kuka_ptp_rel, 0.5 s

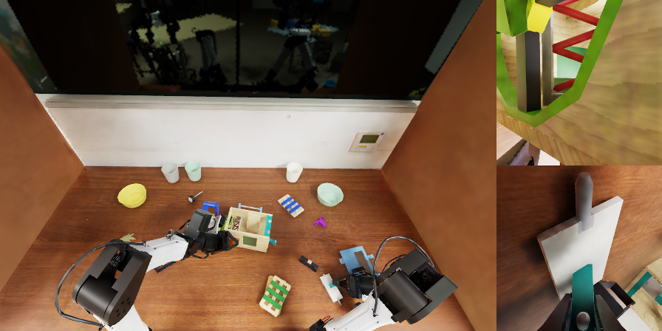R joints -61 115 59 -67 -35 98, 183 -378 29, 29 67 -68, -27 74 62, 12. L joints -26 99 46 1 33 -34, 310 2 65, 22 -71 -67, -13 -70 70, 47. Camera -57 -32 886, 69 -3 -73, -1 -100 3

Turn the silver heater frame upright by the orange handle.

R: PTP_REL {A1 -0.01, A2 -0.26, A3 0.35, A4 -0.36, A5 -0.01, A6 -0.05}
R: GRIP(0.2)
L: PTP_REL {A1 -0.25, A2 -0.25, A3 -0.26, A4 0.07, A5 -0.44, A6 -0.12}
L: GRIP(47.8)
